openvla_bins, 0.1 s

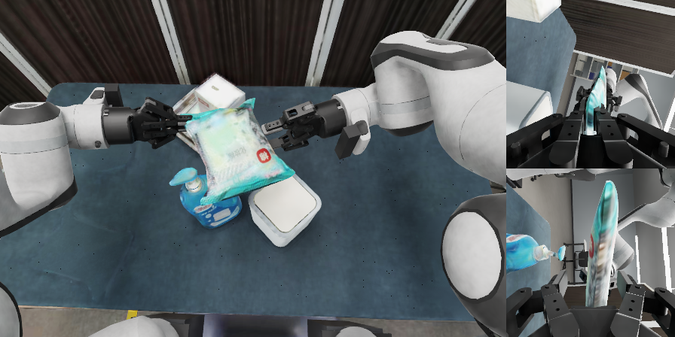R 33 -64 653, -95 30 -9, -5 -42 -91, 59. L -140 -95 666, 97 -7 22, 13 -62 -78, 8. Camera 892, -1 -39 -92

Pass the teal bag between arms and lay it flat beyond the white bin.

127 128 128 128 128 128 167 128 128 128 128 128 128 0
